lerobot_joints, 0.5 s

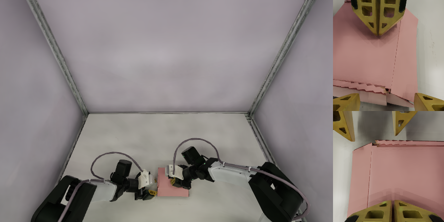R joints 39 101 54 -14 -30 -44, 249 2 53, 1 66 -75, 100 0 1, 0. L joints -19 91 24 16 52 44, 228 88 45, 10 -87 -49, -99 -13 1, 45. Camera -73 42 861, 70 -2 -71, -1 -100 1
{"right_j1.pos": 38.6, "right_j2.pos": 100.8, "right_j3.pos": 53.6, "right_j4.pos": -14.0, "right_j5.pos": -30.0, "right_j6.pos": -44.5, "right_grip.pos": 0, "left_j1.pos": -18.9, "left_j2.pos": 91.4, "left_j3.pos": 23.7, "left_j4.pos": 16.0, "left_j5.pos": 51.9, "left_j6.pos": 44.3, "left_grip.pos": 48}

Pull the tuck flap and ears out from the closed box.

{"right_j1.pos": 38.5, "right_j2.pos": 102.6, "right_j3.pos": 52.6, "right_j4.pos": -16.8, "right_j5.pos": -28.1, "right_j6.pos": -44.4, "right_grip.pos": 0, "left_j1.pos": -15.5, "left_j2.pos": 96.7, "left_j3.pos": 24.5, "left_j4.pos": 15.9, "left_j5.pos": 52.4, "left_j6.pos": 49.0, "left_grip.pos": 49}
